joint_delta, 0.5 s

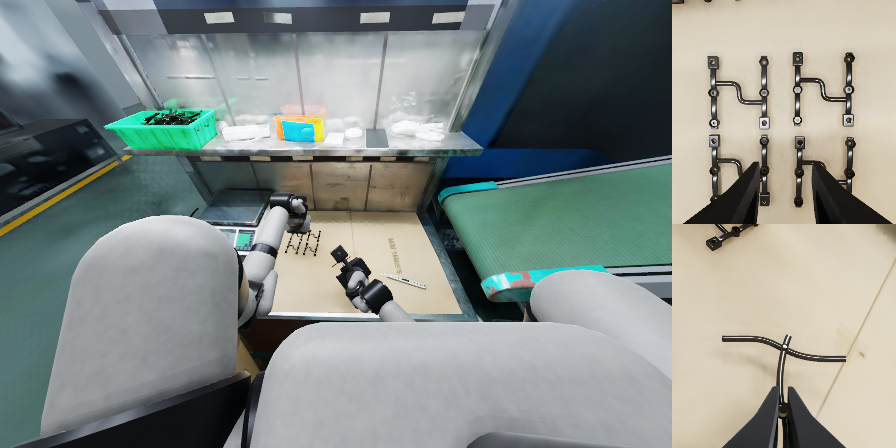R joints 22 18 -41 -124 -25 49 3, 436 29 65, 73 26 -64, 54 -79 29, 5. L joints -14 13 -6 -92 23 76 6, 591 208 97, 41 -3 -91, -11 -99 -2, 29. Torso joints 687. Base. Camera 65 60 661, 71 1 -71, 0 -100 -1

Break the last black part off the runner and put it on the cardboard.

R571507586409514547464495 L573532526374483485472501 B500500500
